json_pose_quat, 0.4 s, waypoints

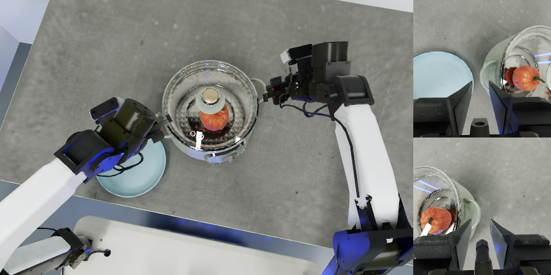R 480 -114 147, 30 46 -84, 52 -81 -26, 29. L 311 164 154, 43 -3 -90, 53 -80 27, 28. Camera 168 -6 813, 23 5 -97, 19 -98 0
{"right": {"position": [0.480, -0.114, 0.147], "rotation": [0.194, -0.928, -0.237, -0.211], "gripper": 0.029}, "left": {"position": [0.311, 0.164, 0.154], "rotation": [0.082, 0.927, 0.303, 0.203], "gripper": 0.028}}

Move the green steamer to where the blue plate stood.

{"right": {"position": [0.495, -0.088, 0.104], "rotation": [0.193, -0.929, -0.233, -0.211]}, "left": {"position": [0.334, 0.160, 0.102], "rotation": [0.081, 0.928, 0.301, 0.205]}}
